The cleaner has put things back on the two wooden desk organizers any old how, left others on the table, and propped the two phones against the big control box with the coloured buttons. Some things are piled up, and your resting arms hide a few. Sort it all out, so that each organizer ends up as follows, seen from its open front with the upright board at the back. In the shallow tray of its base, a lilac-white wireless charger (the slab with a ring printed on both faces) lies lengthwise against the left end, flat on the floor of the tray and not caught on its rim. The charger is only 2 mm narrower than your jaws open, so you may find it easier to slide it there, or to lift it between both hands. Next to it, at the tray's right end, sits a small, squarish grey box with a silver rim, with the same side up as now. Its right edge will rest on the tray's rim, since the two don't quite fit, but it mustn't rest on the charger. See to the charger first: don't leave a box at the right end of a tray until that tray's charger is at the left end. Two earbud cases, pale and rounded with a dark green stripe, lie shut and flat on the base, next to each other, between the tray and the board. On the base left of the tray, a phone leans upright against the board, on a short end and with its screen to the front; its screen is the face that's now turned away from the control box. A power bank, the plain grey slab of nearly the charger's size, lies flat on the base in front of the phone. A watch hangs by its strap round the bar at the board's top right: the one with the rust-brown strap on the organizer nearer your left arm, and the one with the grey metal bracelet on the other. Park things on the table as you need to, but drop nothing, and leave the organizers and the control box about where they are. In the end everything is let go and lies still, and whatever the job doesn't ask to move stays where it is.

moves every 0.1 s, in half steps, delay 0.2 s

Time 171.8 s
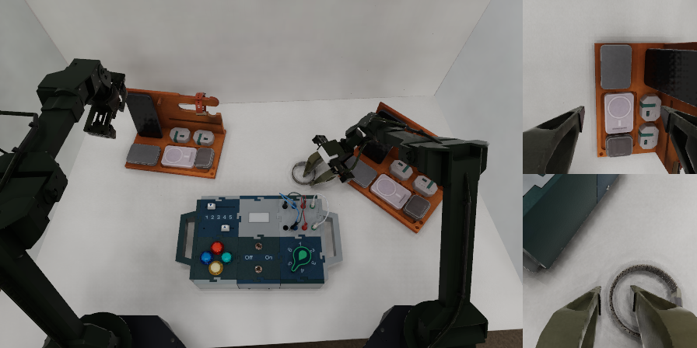C563 R535715355438573471451492587025 L417667368485597517512485598067

hold
hold
hold
R500500500500500500475
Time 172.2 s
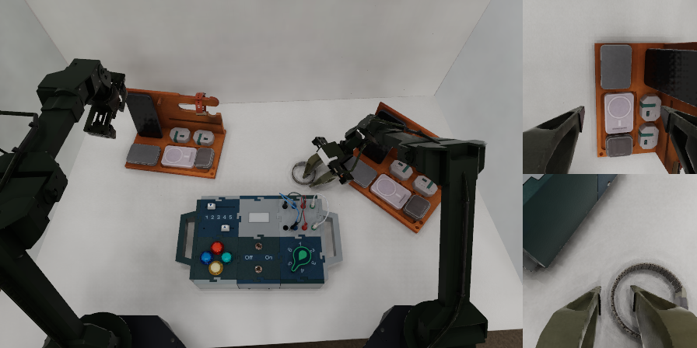C563 R535716354438573471451492587025 L417667368485597517512485598067

R500500500500500500475
R500500500500500500489
hold
hold
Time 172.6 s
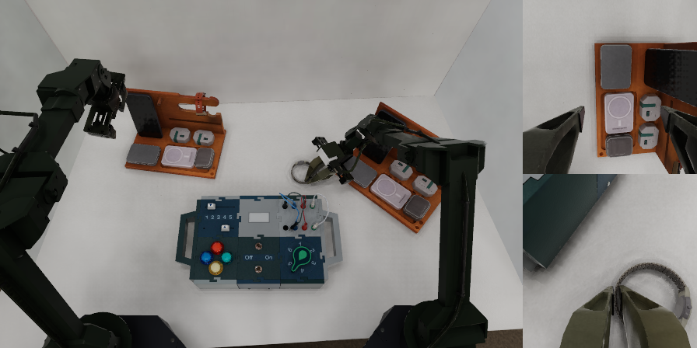C563 R535716354438573471451492587003 L417667368485597517512485598067

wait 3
R500488504502500500498
R500476508504500500498
R510458495501504490498
R525442481497508482498
R540442464494512472498
R551454451492512467498
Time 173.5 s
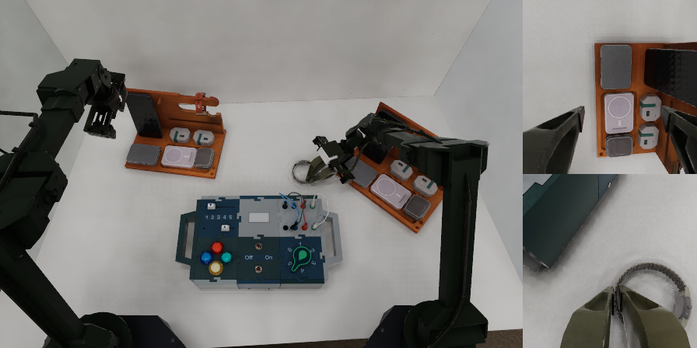C563 R536714354440574471452494587003 L417667368485597517512485598067

R540468462493508476498
R544474461494510474498
R555474455494512470498
R546476465495510476498
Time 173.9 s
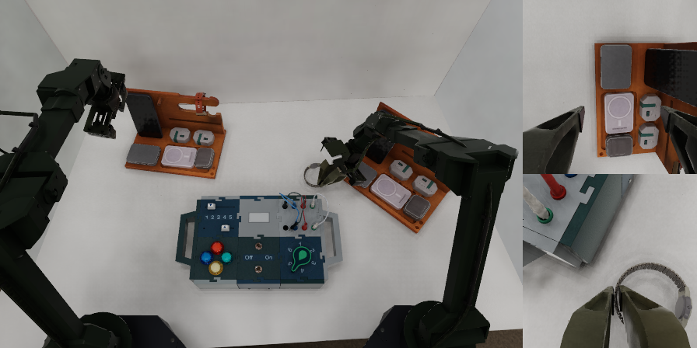C563 R544707347451582471458507590003 L417667368485597517512485598067

R552476465498510474498
R563478458494514470498
R554478467497512476498
R558480467498514474498
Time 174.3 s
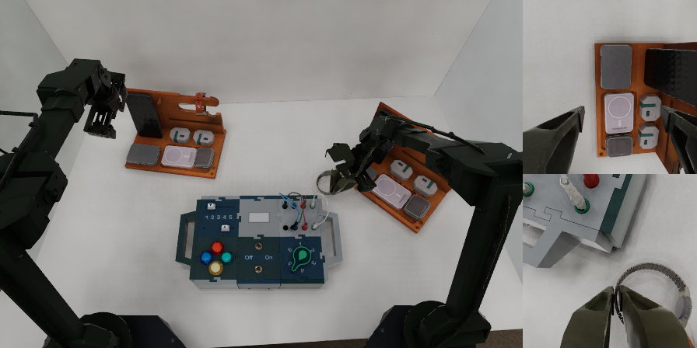C563 R551704340464588470466518592003 L417667368485597517512485598067

R568480464496516470498
R558482471497512476498
R562482470498512474498
R570480466498516468498
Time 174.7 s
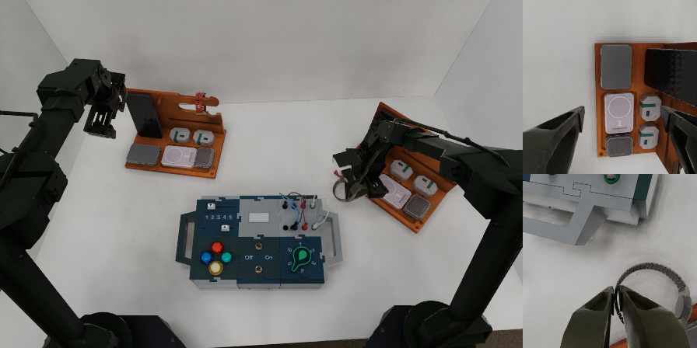C563 R560702335476592470477525594003 L417667368485597517512485598068

R560482474498514474498
R564482474500514474498
R574482470498516470498
R562484476499514476498
